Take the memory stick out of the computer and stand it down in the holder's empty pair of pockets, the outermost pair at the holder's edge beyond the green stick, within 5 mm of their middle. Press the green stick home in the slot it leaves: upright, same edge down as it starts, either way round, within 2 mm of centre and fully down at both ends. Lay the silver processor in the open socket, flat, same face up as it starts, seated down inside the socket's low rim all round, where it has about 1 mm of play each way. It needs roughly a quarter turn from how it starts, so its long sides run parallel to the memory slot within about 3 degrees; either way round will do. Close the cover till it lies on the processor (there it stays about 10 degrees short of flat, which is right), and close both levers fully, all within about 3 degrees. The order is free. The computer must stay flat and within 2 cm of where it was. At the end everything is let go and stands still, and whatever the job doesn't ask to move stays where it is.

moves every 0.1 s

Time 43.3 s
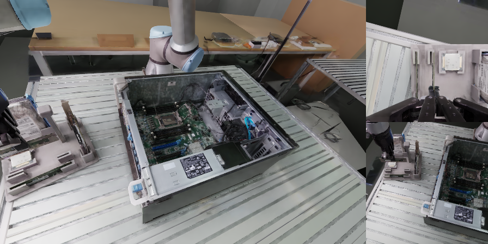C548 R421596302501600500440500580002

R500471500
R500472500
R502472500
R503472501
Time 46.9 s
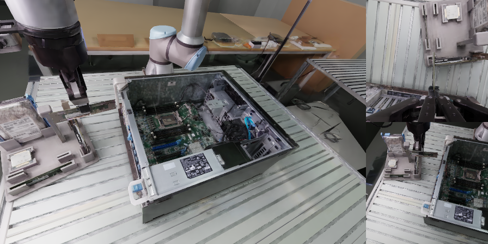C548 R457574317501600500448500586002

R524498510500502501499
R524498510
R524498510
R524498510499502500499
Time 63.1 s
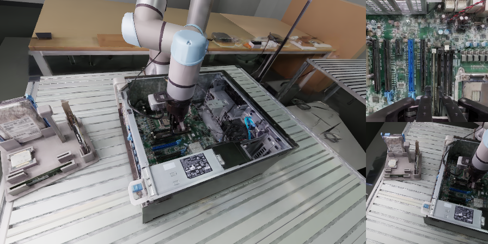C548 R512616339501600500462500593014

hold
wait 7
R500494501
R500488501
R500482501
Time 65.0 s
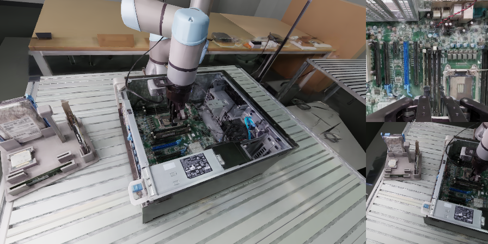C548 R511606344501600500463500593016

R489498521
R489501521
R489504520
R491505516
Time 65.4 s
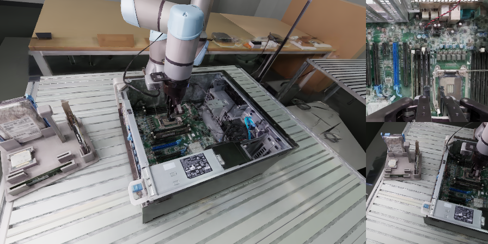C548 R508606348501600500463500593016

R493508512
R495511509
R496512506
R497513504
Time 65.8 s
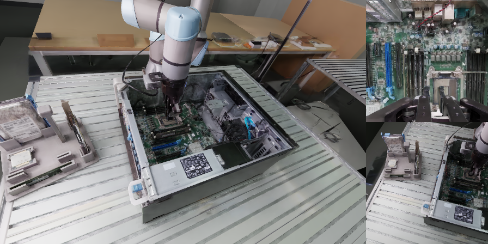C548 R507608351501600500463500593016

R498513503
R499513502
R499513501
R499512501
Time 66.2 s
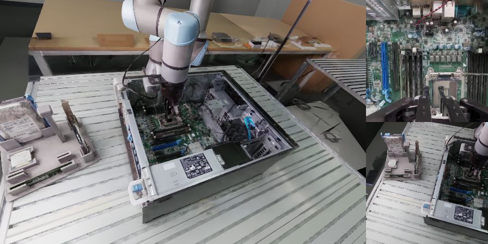C548 R507611351501600500463500593016

R499511501
R499510501
R499509501
R499509501
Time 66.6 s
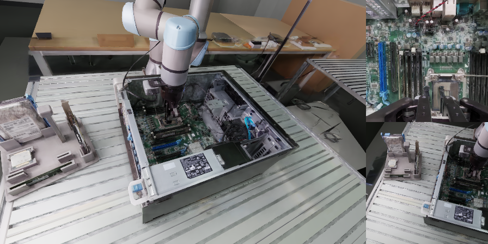C548 R507614351501600500463500593016

R500508500
R500507500
R500507500
R500506501
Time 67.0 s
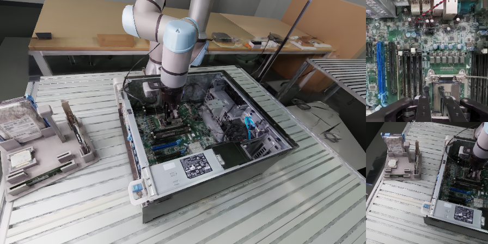C548 R507615351501600500463500593016

R500506501
R500505501
R500505501
R500505501
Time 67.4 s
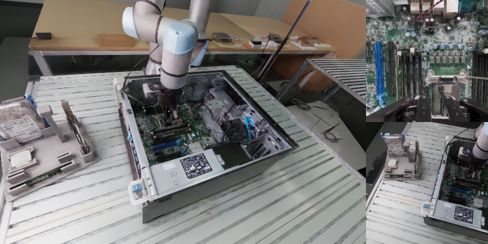C548 R507616351501600500463500593016

R500505501
R500505501
R500505500
R500505500
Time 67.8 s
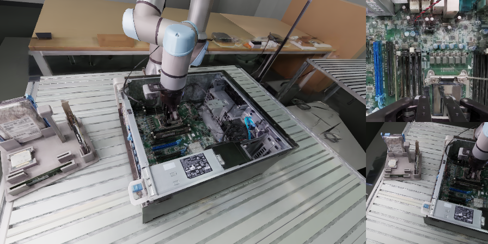C548 R507617351501600500463500593016

R500505500
R500504501
R500503501
R500502501
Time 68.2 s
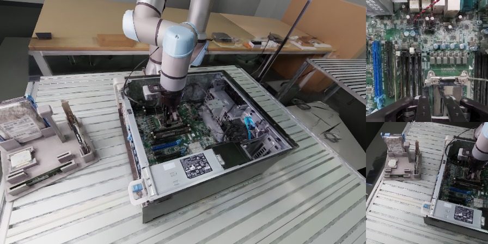C548 R506618351501600500463500593016

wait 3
R500495500
R500488500
R500482500
R500477499
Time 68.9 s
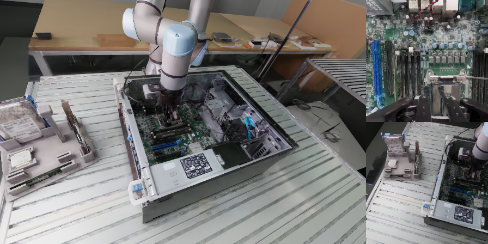C548 R507617352501600501463500593016

R500475499
R499474499
R499473499
R499474499
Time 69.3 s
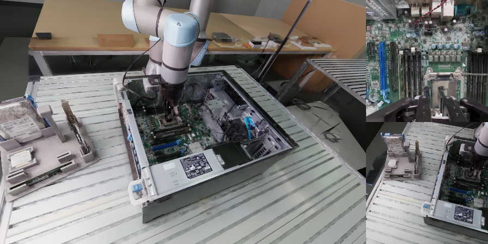C548 R507611352501600501463500593016

R499474499499500501538
R499474499499500501538
R500474499499500501538
R500473499499500500538
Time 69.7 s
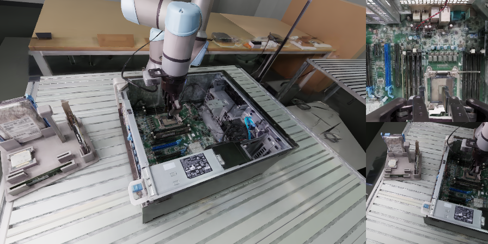C548 R506605352500600500463500593038

R500473499499500500524
R500473499499500500509
R500473499
R500474499
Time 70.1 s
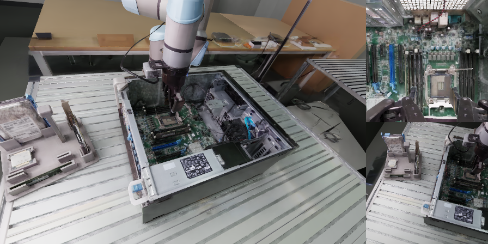C548 R506599352500600500463500593054

R499474499
R498474499
R497473499500499500500
R497474498
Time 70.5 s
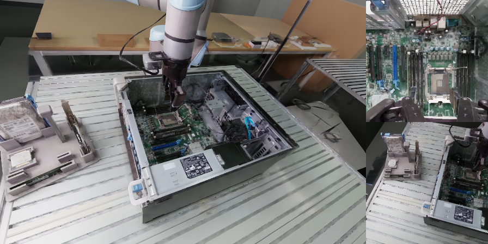C548 R506593352500600500463500593054

R496474497500498500500
R494474497500497500500
R493475496500496500500
R490476495500495500500
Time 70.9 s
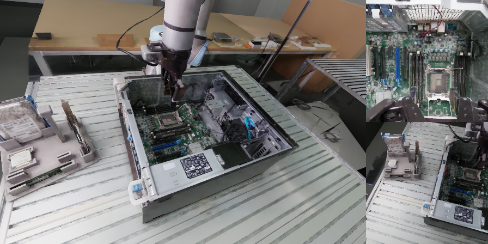C548 R505588351500600500460500592054

R488477494500494500500
R487478494499494500500
R485480493499492500500
R483482492499492500500
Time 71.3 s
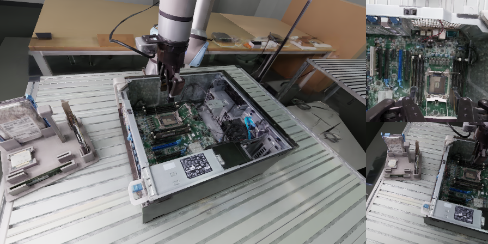C548 R502583350500600500456500590054

R482484492500491500500
R481486491500490500500
R480489490500489500500
R479491490500489500500
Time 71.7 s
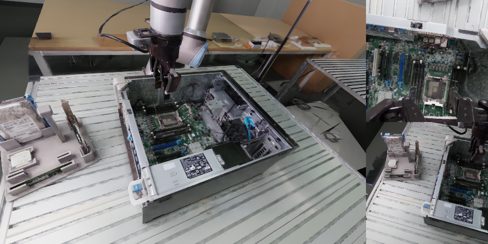C548 R498580348500600500448500586054

R478493490500489500500
R477495490500489500500
R477496490500489500500
R477497489500488500500
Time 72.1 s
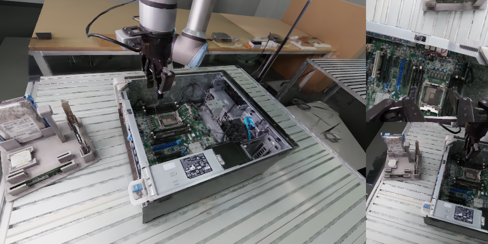C548 R492579346500600500441500580054

R477497489500488500500
R477498489500488500500
R477498489499489500500
R477498489499489500500
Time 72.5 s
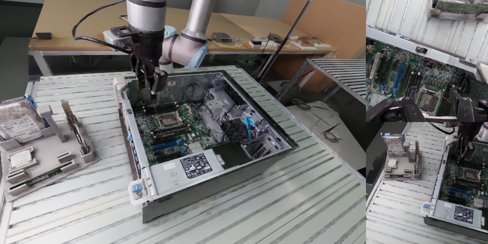C548 R487578343500600500433500574054

R477498489499489500500
R477498489500488500500
R477498489500488500500
R477499489500488500500
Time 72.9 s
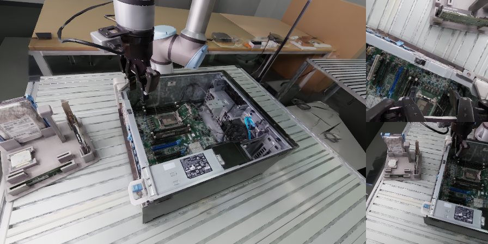C548 R482578341500600500426500567054

R477499489500489500500
R477499489500489500500
R476499489500489500500
R476498489500488500500
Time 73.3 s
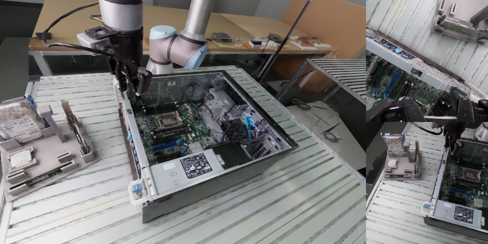C548 R476578338500600500420500560054

R476498489499488500500
R477498489499488500500
R477499489499488500500
R477499489500489500500
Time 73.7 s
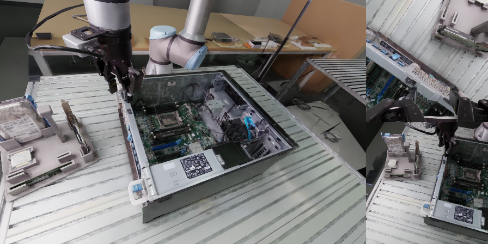C548 R471578336500600500414500552054

R477499489500489500500
R477499489500489500500
R476498489500488500500
R477498489500488500500
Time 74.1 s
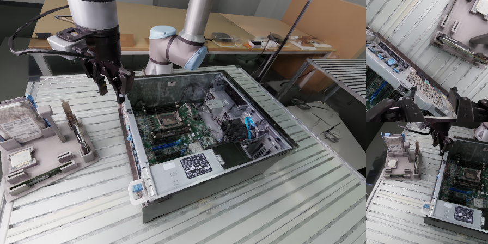C548 R465578334500600500410500543054

R477498489500488500500
R477499489500488500500
R476499489499489500500
R476499489499489500500
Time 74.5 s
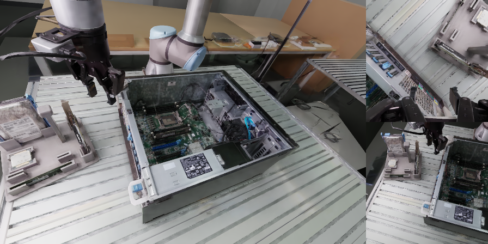C548 R460578331501600500406500534054

R476499489499489500500
R477498489500489500500
R477498489500488500500
R477498489500488500500
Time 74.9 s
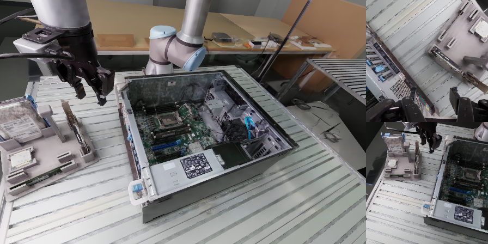C548 R455578329501600500403501525054

R477499490500488500500
R476499490500488500500
R476499490500488500500
R477499490500489500500
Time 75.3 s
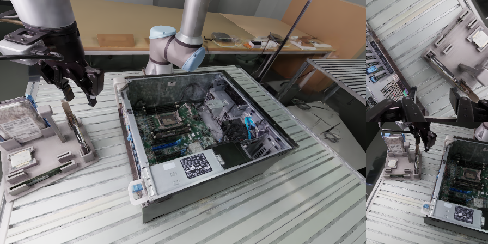C548 R449578326501600500401501515054

R477499490500489500500
R477499490500489500500
R477499489500488500500
R477499489500488500500
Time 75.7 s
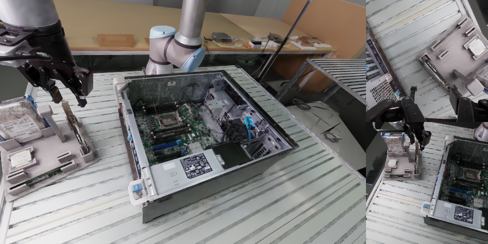C548 R444578324501600500400501506054

R476499489500488500500
R477499490500488500500
R477499490500489500500
R477499490500489500500
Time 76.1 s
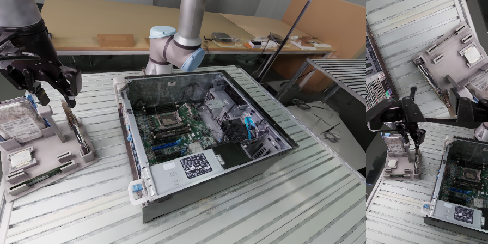C548 R438578322501600500400501496054

R477499490500489500500
R476499490500488500500
R476498489499488500500
R476498490499488500500
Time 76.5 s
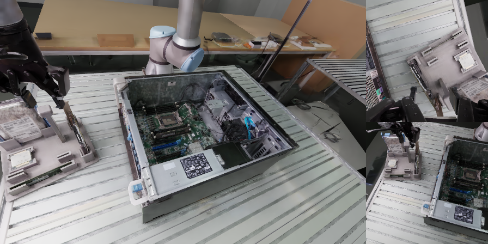C548 R433578319501600500401501486054

R477498489499488500500
R477499489500489500500
R477499489500489500500
R477499490500489500500
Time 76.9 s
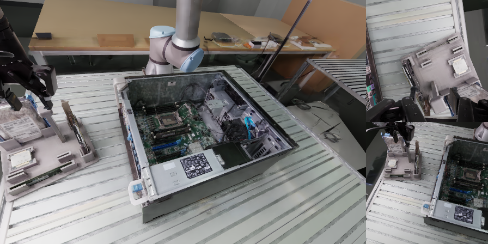C548 R427578317501600500403501477054

R476499490500488500500
R477499490500488500500
R477499490500488500500
R477499490500488500500
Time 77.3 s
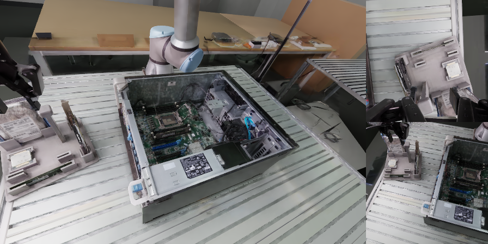C548 R422578314501600500405501467054

R477500490500489500500
R477500490500489500500
R477501490500489500500
R477503490500489500500
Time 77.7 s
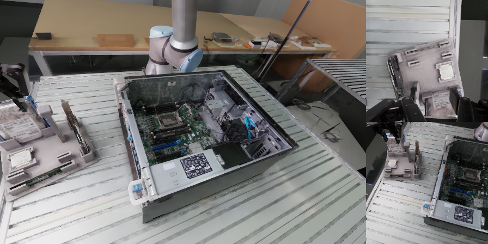C548 R417579312501600500409501459054

R477504490500489500500
R478506490500489500500
R479508491500489500500
R480510491500490500500
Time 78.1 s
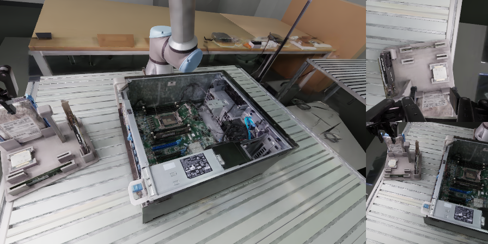C548 R412580310501600501413501450054

R481513492500491500500
R483516493500492500500
R484517493500493500500
R487519495500494500500
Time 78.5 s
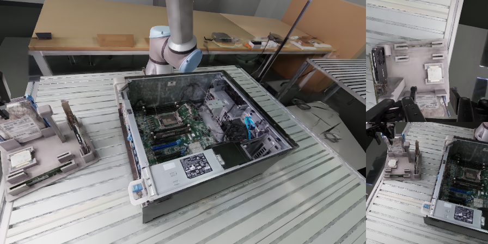C548 R408584308501600501417501444054

R489521495499495501500
R491521496499496501500
R494523498
R496524499
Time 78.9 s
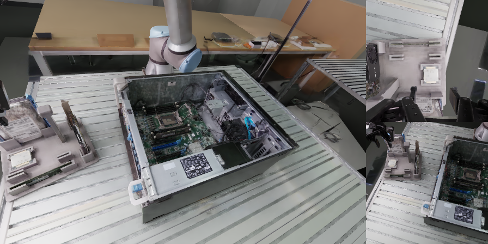C548 R406589307500600500419500441054

R498524500
R498525500
R499525500
R499525500
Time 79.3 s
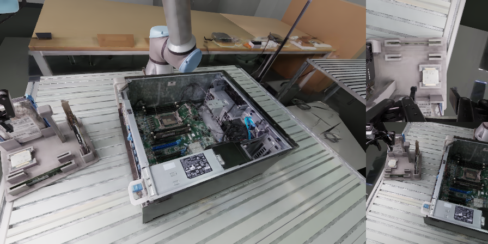C548 R405595307500600500419500441054

R499525500
R499524500
R499518500
R499517500
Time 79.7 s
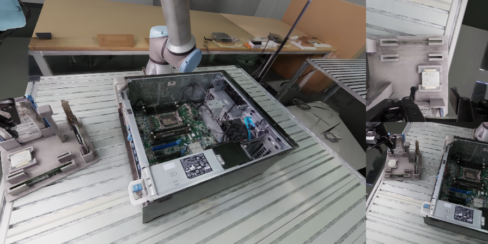C548 R405600307500600500419500441054

R500516500
R500516501
R500516501
R500515500
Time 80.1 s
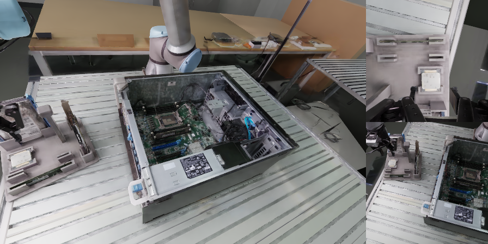C548 R405604307500600500419500441054

R500514500
R500512500
R500511500
R500510500
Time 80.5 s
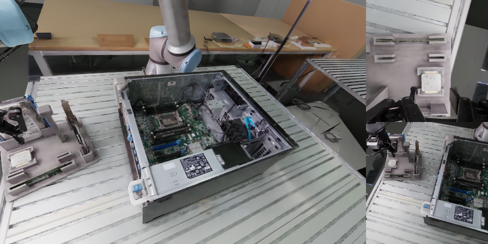C548 R405607307500600500419500441054

R500509500
R500508500
R500508500
R500507500
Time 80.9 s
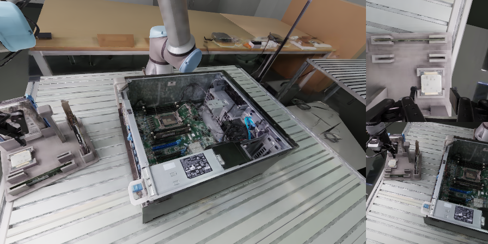C548 R405609307500600500419500441054

R500506500
R500506500
R500505500
R500505500
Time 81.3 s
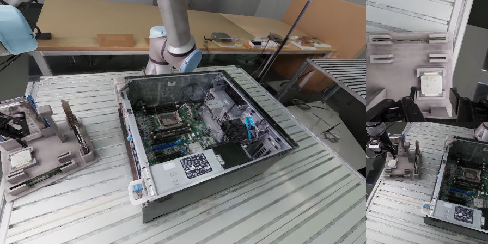C548 R405611307500600500419500441054

R500504500
R500504500
R500504500
R500504500
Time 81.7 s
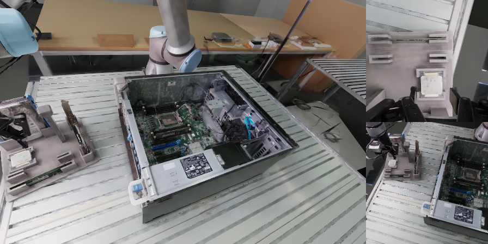C548 R405612307500600500419500441054

R500504500
R500504500
R500504500
R500504500
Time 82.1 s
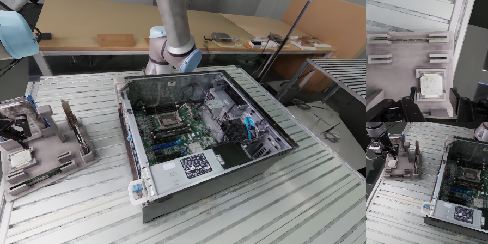C548 R405613307500600500419500441054

R500503500
R500502500
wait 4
R500503500
R500506500500499500500
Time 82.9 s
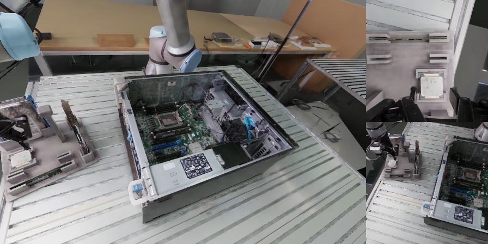C548 R405614307500600500419500441054

R501509500
R501510500
R501511500
R501510499500499500500
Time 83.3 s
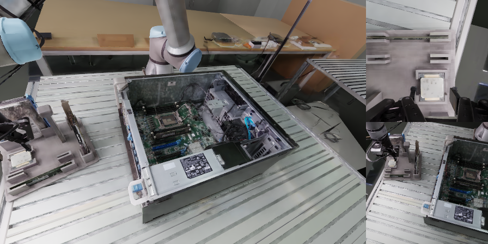C548 R405616307500600500420500441054

R501509499
R501508499
R501507500
R501507500500499500500
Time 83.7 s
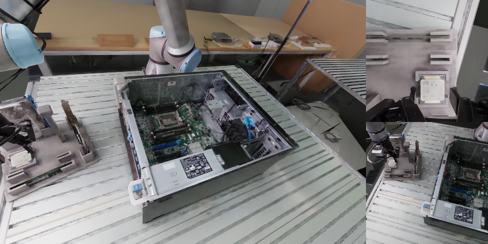C548 R405618307500600500420500440054

R500506500
R500506500
R500505500
R500505500
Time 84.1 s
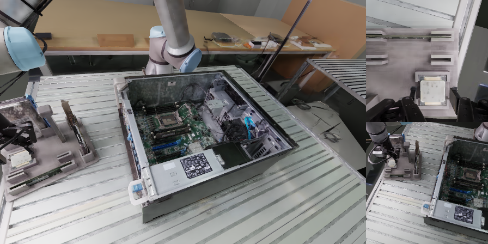C548 R405619307500600500420500440054

R501504500
R501504500500499500500
R501504500
R500504499
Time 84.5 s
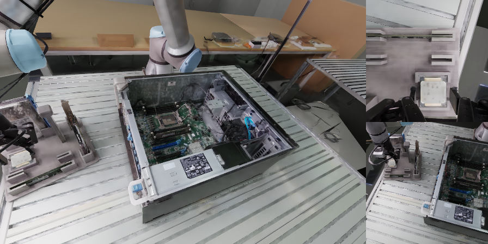C548 R405620307500600500420500439054

R500504499
R500504499
R500504500
R500504500
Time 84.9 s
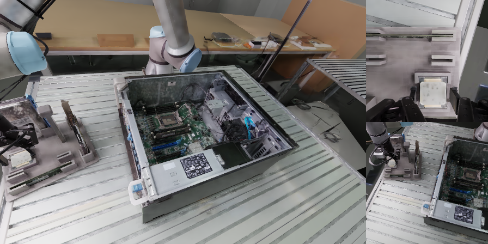C548 R405621307500600500421500439054

R500503500500500500460
R500502500500500500460
R500501500500500500460
hold
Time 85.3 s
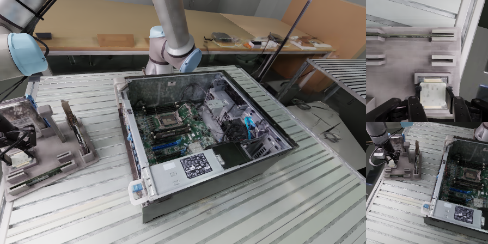C548 R405622307500600500421500439040

R501500500500500500460
R501500500500500500460
R501500500501500500460
hold
hold
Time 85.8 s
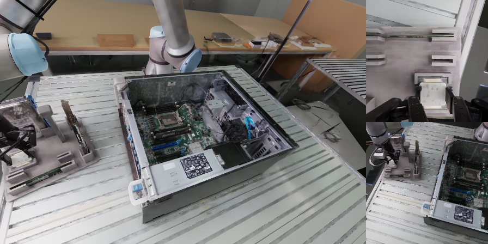C548 R405622307500600500421500439040

hold
hold
hold
hold
